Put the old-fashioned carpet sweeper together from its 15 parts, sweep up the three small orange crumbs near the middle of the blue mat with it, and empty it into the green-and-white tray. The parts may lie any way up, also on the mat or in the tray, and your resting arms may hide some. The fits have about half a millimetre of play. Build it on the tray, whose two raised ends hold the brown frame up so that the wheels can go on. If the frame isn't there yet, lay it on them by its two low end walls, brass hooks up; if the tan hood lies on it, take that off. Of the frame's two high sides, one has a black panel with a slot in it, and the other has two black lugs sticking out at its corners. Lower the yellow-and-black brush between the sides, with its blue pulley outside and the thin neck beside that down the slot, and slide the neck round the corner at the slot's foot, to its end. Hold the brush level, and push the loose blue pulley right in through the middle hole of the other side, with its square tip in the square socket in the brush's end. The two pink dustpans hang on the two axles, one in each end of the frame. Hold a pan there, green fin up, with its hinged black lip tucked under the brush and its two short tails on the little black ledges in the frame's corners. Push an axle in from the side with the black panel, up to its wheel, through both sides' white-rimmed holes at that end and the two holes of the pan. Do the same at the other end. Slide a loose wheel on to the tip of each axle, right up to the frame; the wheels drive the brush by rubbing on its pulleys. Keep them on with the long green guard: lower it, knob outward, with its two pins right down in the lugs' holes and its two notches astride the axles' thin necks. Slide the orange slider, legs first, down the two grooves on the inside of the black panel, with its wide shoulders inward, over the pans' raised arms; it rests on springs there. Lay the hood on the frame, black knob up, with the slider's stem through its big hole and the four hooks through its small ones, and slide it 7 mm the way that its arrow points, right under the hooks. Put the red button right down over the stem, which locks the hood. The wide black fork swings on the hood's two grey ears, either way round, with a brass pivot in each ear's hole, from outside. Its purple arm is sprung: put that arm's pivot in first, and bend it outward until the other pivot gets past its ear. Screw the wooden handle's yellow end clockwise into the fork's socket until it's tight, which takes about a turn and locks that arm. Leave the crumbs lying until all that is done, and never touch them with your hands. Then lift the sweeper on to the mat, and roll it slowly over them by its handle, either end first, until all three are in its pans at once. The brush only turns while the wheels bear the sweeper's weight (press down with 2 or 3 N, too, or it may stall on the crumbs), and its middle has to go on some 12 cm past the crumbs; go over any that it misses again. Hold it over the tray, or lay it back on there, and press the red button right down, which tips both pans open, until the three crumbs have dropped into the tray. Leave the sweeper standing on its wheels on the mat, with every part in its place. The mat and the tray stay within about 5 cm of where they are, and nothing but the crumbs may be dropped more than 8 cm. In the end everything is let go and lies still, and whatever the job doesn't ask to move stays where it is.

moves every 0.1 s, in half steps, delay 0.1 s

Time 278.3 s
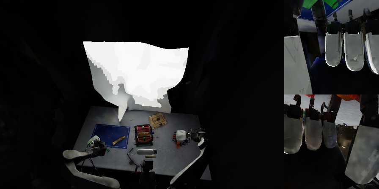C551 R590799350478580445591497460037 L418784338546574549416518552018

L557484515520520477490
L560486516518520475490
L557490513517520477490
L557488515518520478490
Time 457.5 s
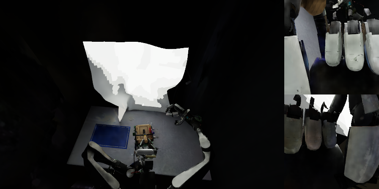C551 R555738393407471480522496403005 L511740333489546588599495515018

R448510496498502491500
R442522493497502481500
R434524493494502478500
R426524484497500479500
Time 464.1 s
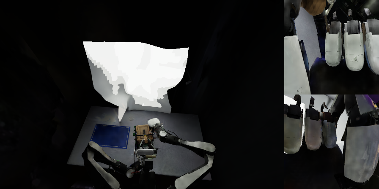C551 R522766365438577489515498401000 L511740333489547588599494515018

R543422523508512503500
R568446530506518503500
R576470533506522503500
R576488531504520502500
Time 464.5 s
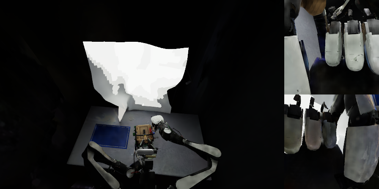C551 R529756367436577494509499400000 L511740333489547588599494515018

R578492529503520500500
R579492531503520500500
R576490531504520502500
R578490529504520502500
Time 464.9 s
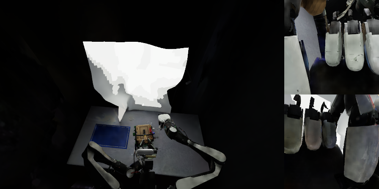C551 R543756371436577502496499400000 L511740333489547588599494516018

R579490528503520500500
R577490528503520500500
R578492529503518500500
R577492528503518500500
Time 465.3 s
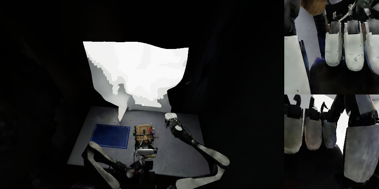C551 R557756376437577509484499401000 L511740333489547588599494516018

R572492526503518500500
R550492519503512500500
R540492517503510500500
R536492516503510500500
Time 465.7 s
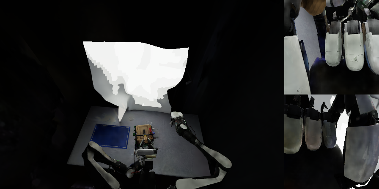C551 R569756379438577516474499403000 L511740333489547588599494516018

R536492516503508500500
R531492513503508500500
R528492513503506500500
R521492511503506500500
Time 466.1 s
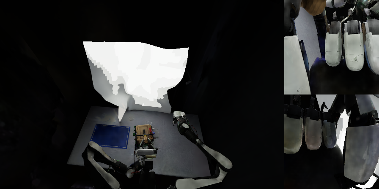C551 R574756381439577518470499405000 L511740333489547588599494516018

R519492509503504500500
R518492508503504500500
R519492509504506502500
R517492509
